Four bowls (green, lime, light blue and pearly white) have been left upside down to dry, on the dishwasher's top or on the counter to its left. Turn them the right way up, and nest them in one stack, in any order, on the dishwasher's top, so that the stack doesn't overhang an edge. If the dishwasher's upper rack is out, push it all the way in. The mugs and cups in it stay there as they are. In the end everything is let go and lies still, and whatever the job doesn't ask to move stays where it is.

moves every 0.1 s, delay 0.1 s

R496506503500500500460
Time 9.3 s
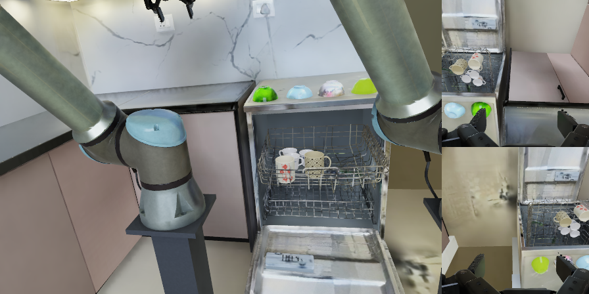C520 R646492453511588547403499525088 L468489501512587549403501522087

R492513505500500500460
R482530512501500500460
R475541516502500499465
R466555522502500499481
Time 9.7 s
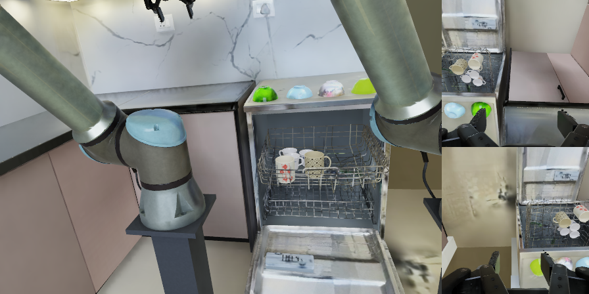C520 R642499456511587547403498525051 L468489501512587549403501522087

R463560523502500499489
R461562524
R463560523502500500500
R463561524
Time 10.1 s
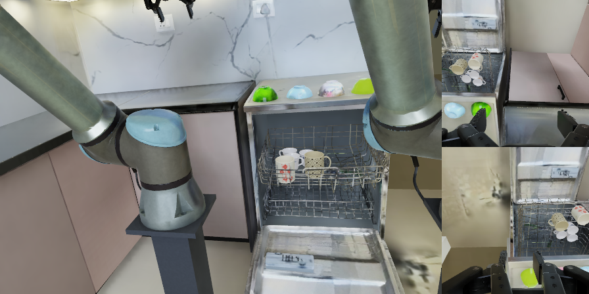C520 R629520464512586550403499525035 L468489501512587549403501522087

R462564525502500499500
R460565525502500499500
R460565525
R460565525502500499500
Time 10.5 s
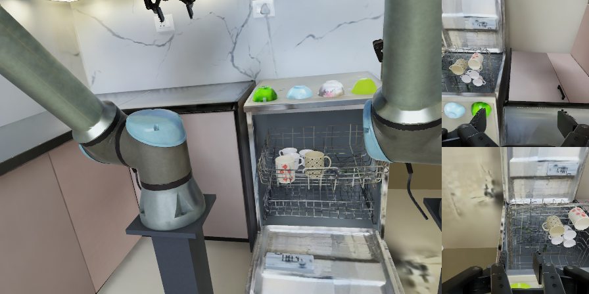C520 R613546474513584552403499525035 L468489501512587549403501522087

R460565525
R460565524502500499500
R461565525502500500500
R460566525
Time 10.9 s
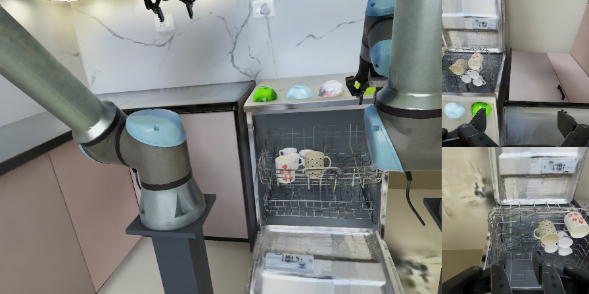C520 R601566483514583554403500525035 L468489501512587549403501522087

R460566525502500499500
R460565525
R461565525503500499500
R462564526
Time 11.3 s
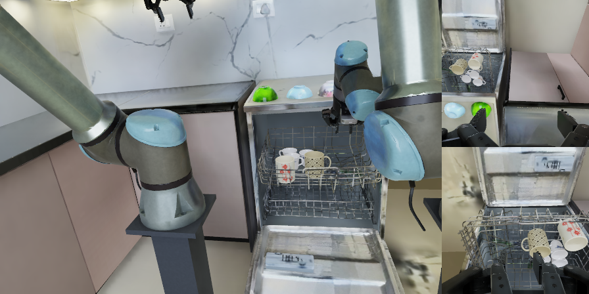C520 R586590491514582556403500525035 L468489501512587549403501522087

R462565525502500499500
R469560524
R476557521502500499500
R489553521
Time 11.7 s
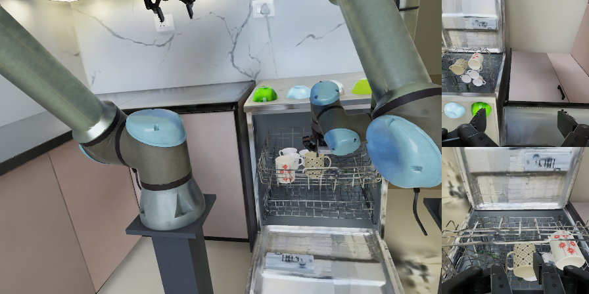C520 R574613500515580558403500525035 L468489501512587549403501522087

R495554520
R502548519
R503544516
R503531512
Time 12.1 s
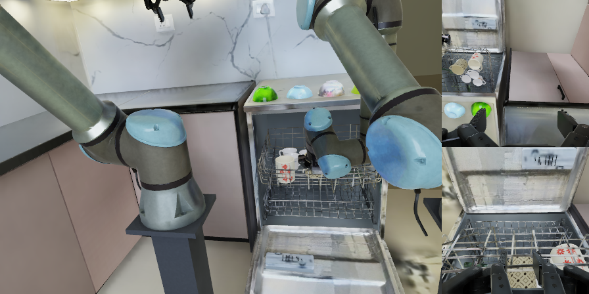C520 R572631507515580559403500525035 L468489501512587549403501522087

R502522508
R501509504
R501504502
hold
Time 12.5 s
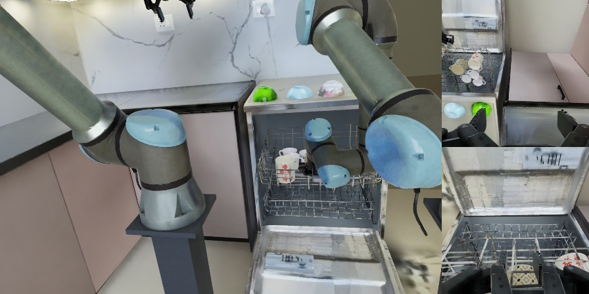C520 R573638510515580558403500525035 L468489501512587549403501522087

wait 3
R500500502
R500500503
R502500508
R503501511
R505500519
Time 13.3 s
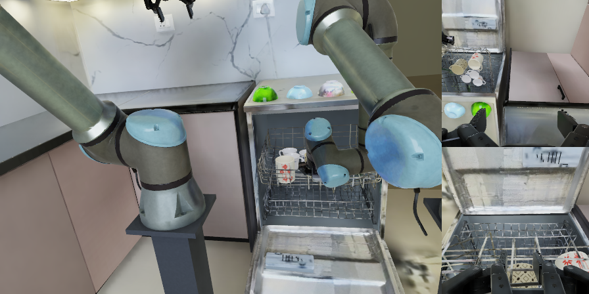C520 R574638513515579559403500525035 L468489501512587549403501522087

R506500523
R508500531
R510500536
R511500544
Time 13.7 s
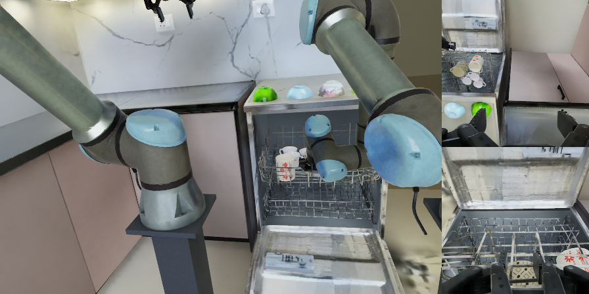C520 R576638521515580559403500525035 L468489501512587549403501522087

R513500547
R513500551
R513500550
R513500550
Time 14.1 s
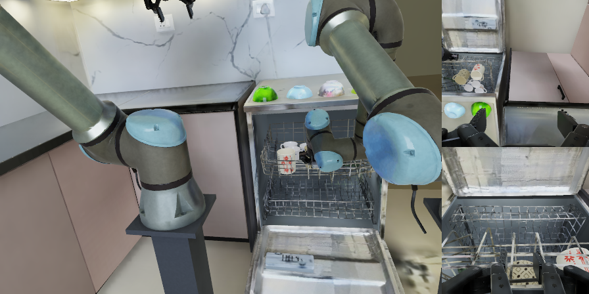C520 R580638538515580559403500525035 L468489501512587549403501522087

R513500550
R513500550
R513501550
R511501540
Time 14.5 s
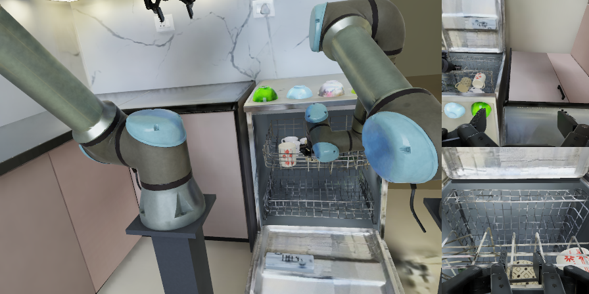C520 R585638556515580559403500525035 L468489501512587549403501522087

R509501532
R505501518
R503501512
R501500504
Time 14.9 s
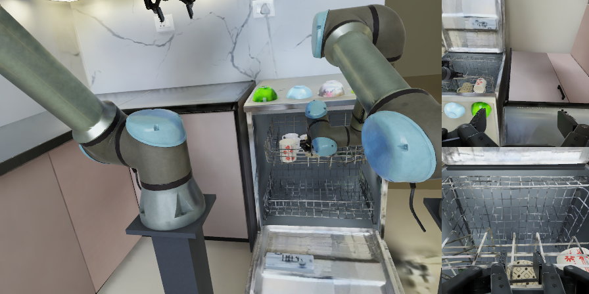C520 R588638568515579559403500525035 L468489501512587549403501522087

R501500501
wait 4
R500500501
R500499502
R500499503
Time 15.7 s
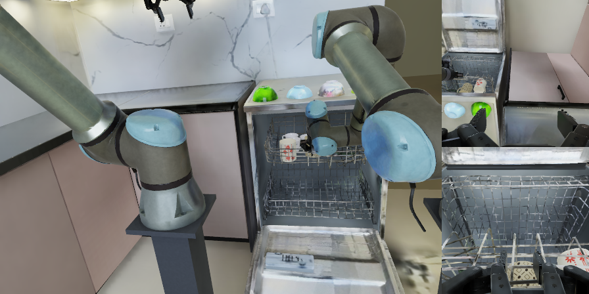C520 R588638568515580559403500525035 L468489501512587549403501522087

R500500502
R501500503
R501501503
R501501503
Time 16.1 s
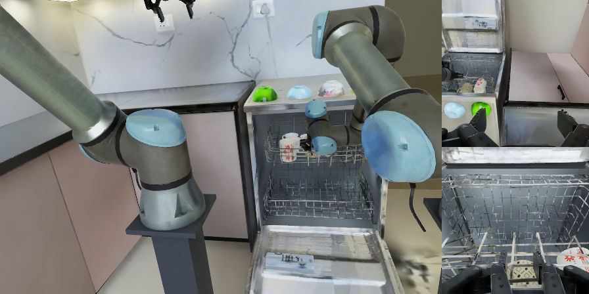C520 R588638569515580559403500525035 L468489501512587549403501522087

R501501502
R501501502
R501501503
R501501503
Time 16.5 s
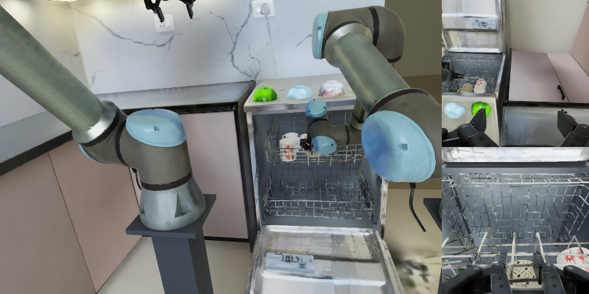C520 R588638570515580559403500525035 L468489501512587549403501522087

R501501502
R500501502
R500500500
hold
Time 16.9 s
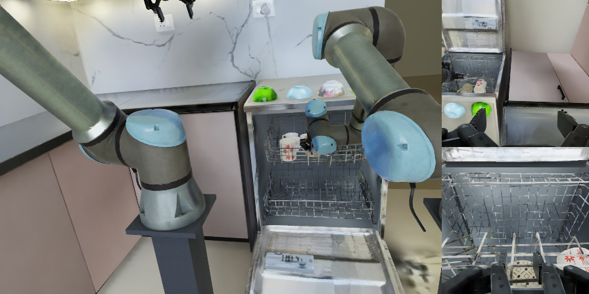C520 R588638570515580558403500525035 L468489501512587549403501522087

hold
R500498503
R500498503
R498495496 L505503505500500500479
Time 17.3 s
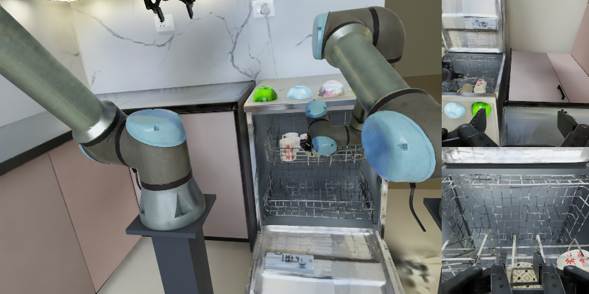C520 R588639570515580558403500525035 L468489501512587549403501522087

R496493486 L511507509499500500479
R496482474 L525516522498500501479
R497473469501499500500 L536523531497500501494
R503458466501497500500 L548530541497500501500
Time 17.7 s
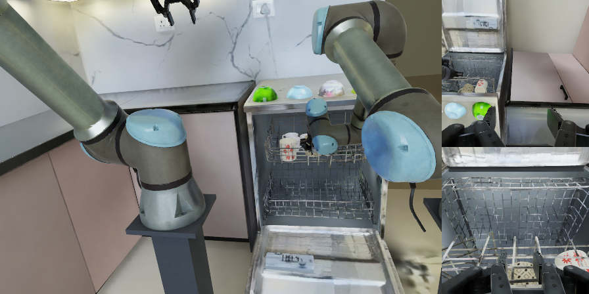C520 R587635564515580558403500525035 L473492506512587547403501522066

R507449467501496500500 L552532544497500501500
R515436472501496500500 L555534547496501501500
R519431475502495501500 L555533548496501501500
R523427478502495501500 L555534548496501501500
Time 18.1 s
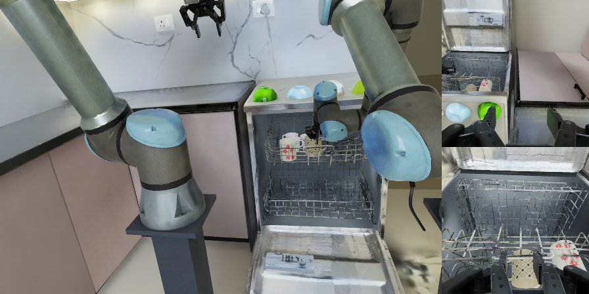C520 R590616552512579560402500520035 L492504522511589543403501523066

R523427477502494500500 L555533547497500501500
R521430479502495500500 L555533548497500501500
R520432480503495500500 L555533548496500501500
R521434487503494501500 L555534548496500501500
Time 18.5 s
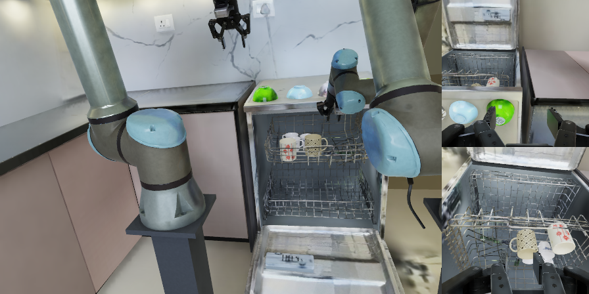C520 R598590544508577563401499514035 L512516539510591539403501523066

R521435492503493500500 L555534547496500501500
R524433504504490500500 L556534547497501501500
R524431512505489500500 L556534547496501501500
R527427521506487500500 L556534547496501501500
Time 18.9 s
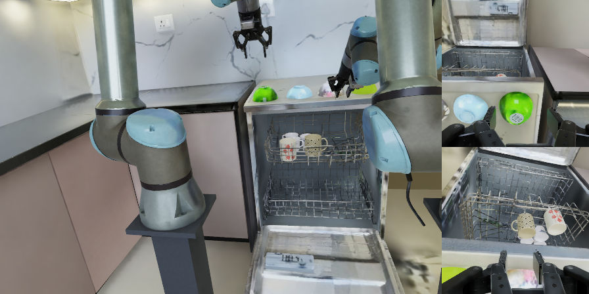C520 R606566543501574567400498504035 L532528556509593535403501524066

R526427524507487500500 L555535547496500502500
R526430524507488500500 L555534547496500502500
R524433523507488500500 L555535547496500501500
R522441520506490500500 L555534547496501501500
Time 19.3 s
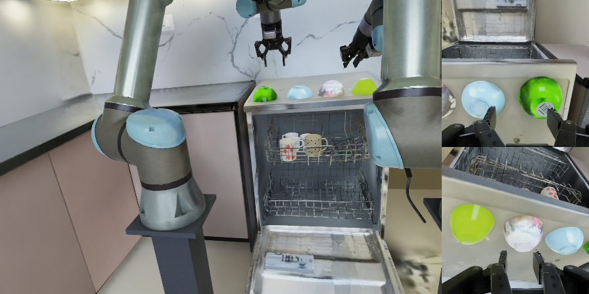C520 R616541551490569572401498488035 L551540573507595530403500524066

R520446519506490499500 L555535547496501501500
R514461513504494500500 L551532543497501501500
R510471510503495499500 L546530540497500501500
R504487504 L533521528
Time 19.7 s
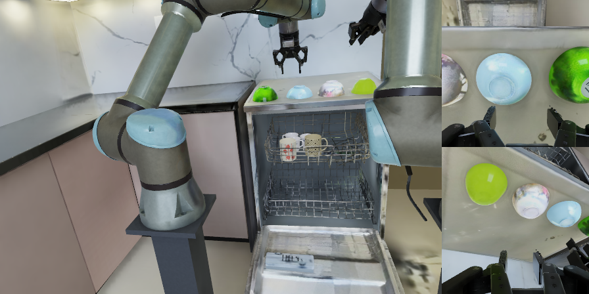C520 R622524557482564575403500477035 L571552590507596526403500525066

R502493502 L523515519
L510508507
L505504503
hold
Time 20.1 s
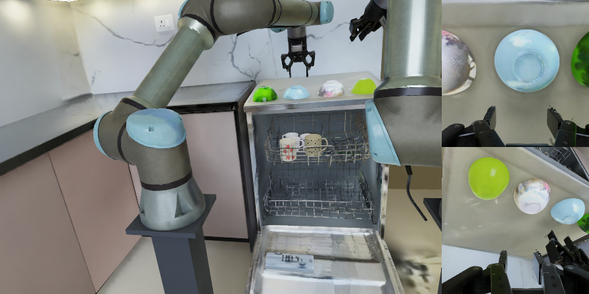C520 R623521558481564575403500475035 L578557596506597525403500525066

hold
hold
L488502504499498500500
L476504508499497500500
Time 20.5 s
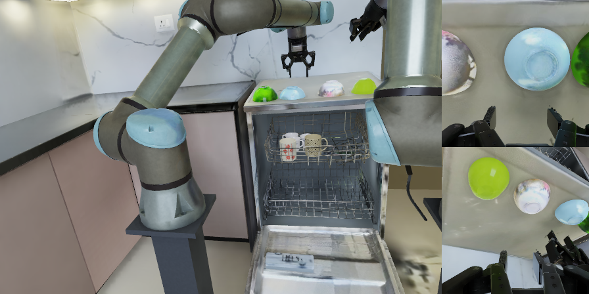C520 R623521558481564575403500475035 L578557596506597525403500525066

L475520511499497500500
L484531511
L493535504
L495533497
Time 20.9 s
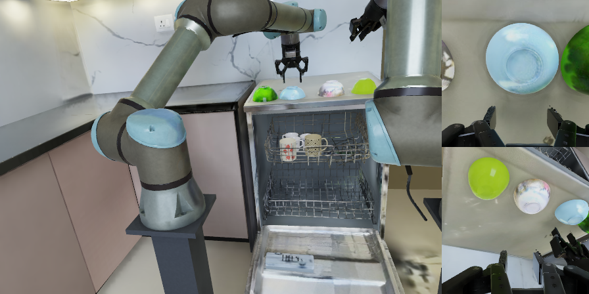C520 R623521558481564575403500475035 L571564600505597524402500522066

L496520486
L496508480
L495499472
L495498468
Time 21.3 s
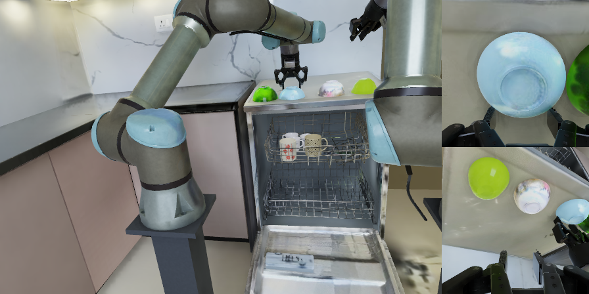C520 R623521558481564575403500475035 L569572595505597524402500522066

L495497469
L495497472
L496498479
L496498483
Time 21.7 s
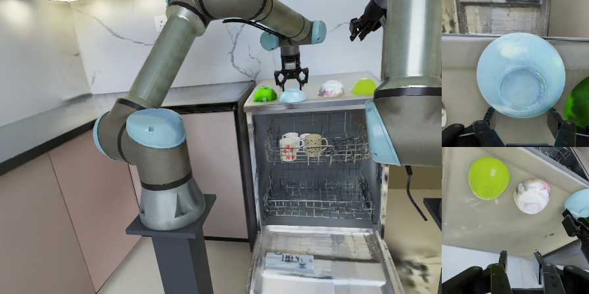C520 R623521558481564575403500475035 L568572584505597524402500522066

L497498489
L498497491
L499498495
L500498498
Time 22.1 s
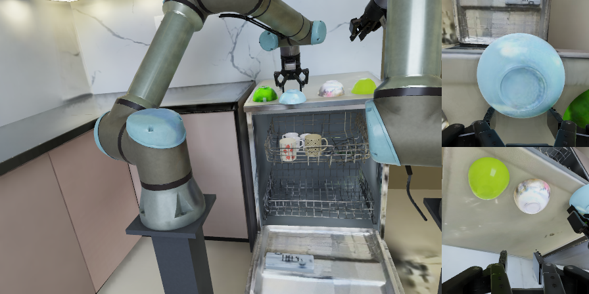C520 R623521558481564575403500475035 L567572580505597524402500522066

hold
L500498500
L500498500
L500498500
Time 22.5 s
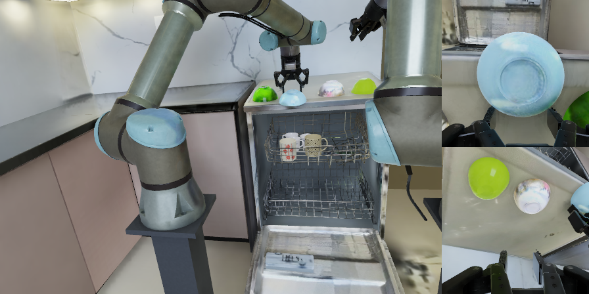C520 R623521558481564575403500475035 L567572579505597524402500522066

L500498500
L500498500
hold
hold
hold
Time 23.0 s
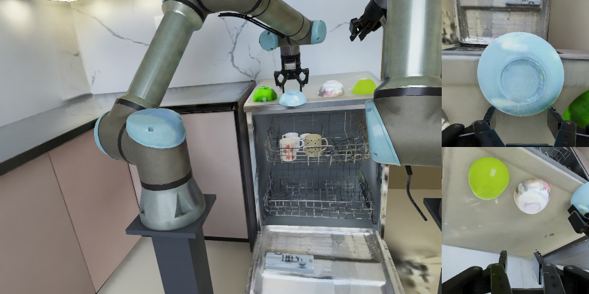C520 R623521558481564575403500475035 L567572579505597524402500522066

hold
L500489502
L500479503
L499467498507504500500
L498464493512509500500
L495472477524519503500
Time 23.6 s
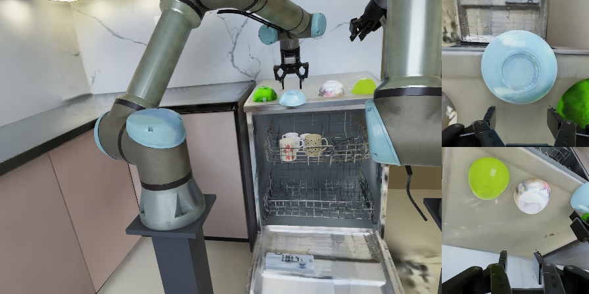C520 R623521558481564575403500475035 L567564579506596528403499524066

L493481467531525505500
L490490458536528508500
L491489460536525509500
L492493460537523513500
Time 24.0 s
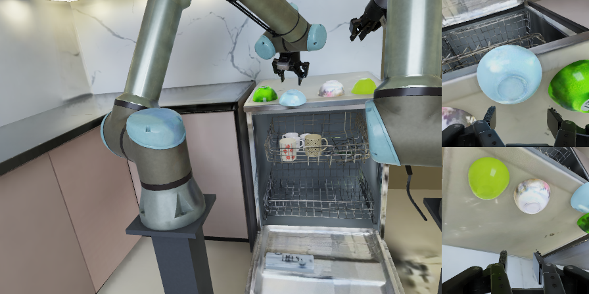C520 R623521558481564575403500475035 L564557568513579559415479548066

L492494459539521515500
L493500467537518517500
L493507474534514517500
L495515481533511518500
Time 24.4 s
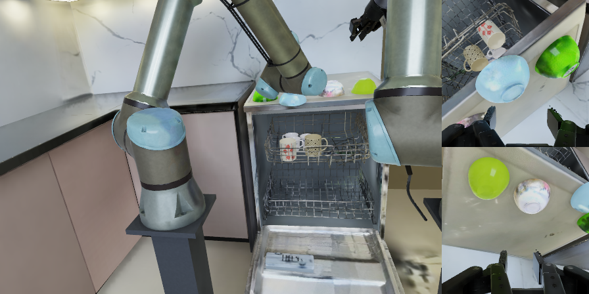C520 R623521558481564575403500475035 L561555553521543588437437546066

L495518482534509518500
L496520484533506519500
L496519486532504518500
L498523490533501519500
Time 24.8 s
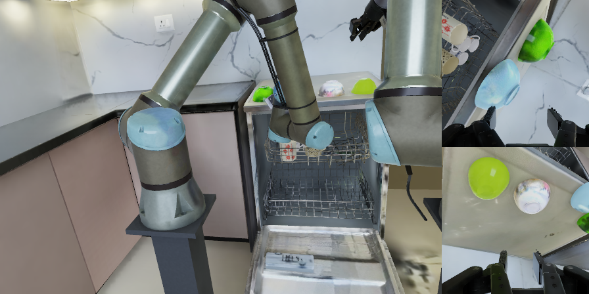C520 R623521558481564575403500475035 L560560548523513596455413522066

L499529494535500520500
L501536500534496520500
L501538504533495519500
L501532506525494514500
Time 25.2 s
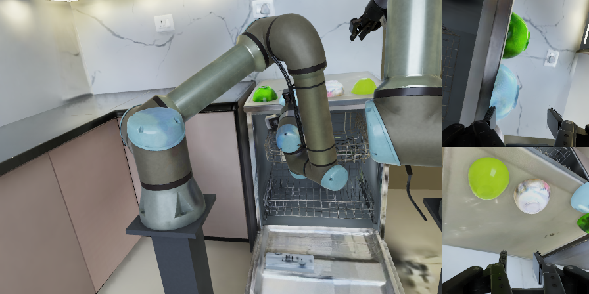C520 R623521558481564575403500475035 L559569546523477594477404482066

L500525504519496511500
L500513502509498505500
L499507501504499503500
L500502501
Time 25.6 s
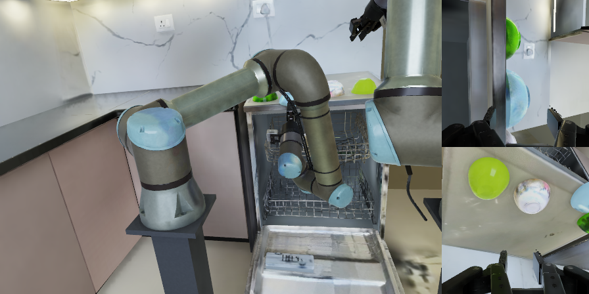C520 R623521558481564575403500475035 L560577547523459588490409460066

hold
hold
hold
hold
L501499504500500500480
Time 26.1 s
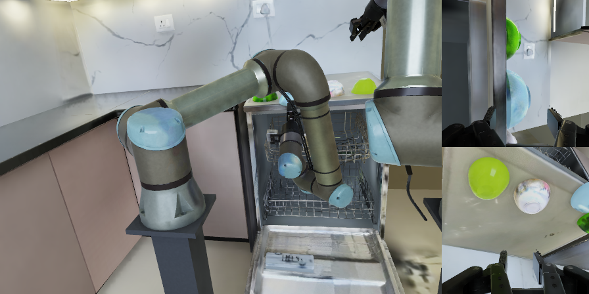C520 R623521558481564575403500475035 L560577547523459589490409461066

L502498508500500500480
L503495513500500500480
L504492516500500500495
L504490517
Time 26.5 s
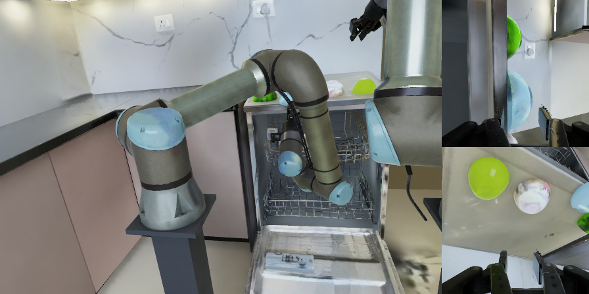C520 R623521558481564575403500475035 L560576551523460589491409461046

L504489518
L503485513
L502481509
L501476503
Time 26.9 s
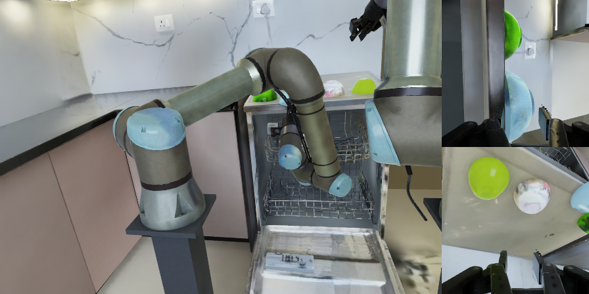C520 R623521558481564575403500475035 L562572556523460589491408461046

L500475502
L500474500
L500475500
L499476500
